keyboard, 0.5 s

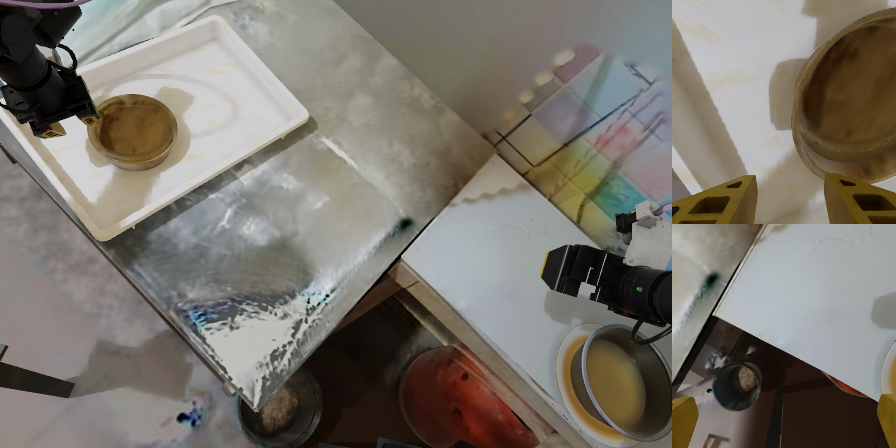R 486 472 181, 10 89 44, 98 -1 -20, 94. L -247 661 429, 14 98 13, 86 -19 48, 34. Camera 774, 24 88 41, 96 -27 0

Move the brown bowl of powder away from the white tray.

L> d2 f13 w1 k1 q2 x1
